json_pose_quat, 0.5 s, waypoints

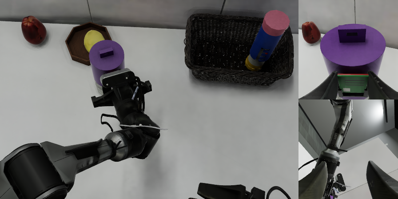R 120 -91 336, 29 95 14, 31 -24 92, 49. L 432 103 153, 84 40 -37, 41 -91 -6, 33. Camera 16 -16 951, 41 3 -91, 7 -100 0
{"right": {"position": [0.120, -0.091, 0.336], "rotation": [0.030, -0.218, -0.617, -0.756], "gripper": 0.049}, "left": {"position": [0.432, 0.103, 0.153], "rotation": [0.140, -0.812, -0.157, -0.544], "gripper": 0.033}}

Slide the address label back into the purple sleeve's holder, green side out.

{"right": {"gripper": 0.050}, "left": {"position": [0.429, 0.103, 0.137], "rotation": [0.127, -0.821, -0.163, -0.531], "gripper": 0.022}}
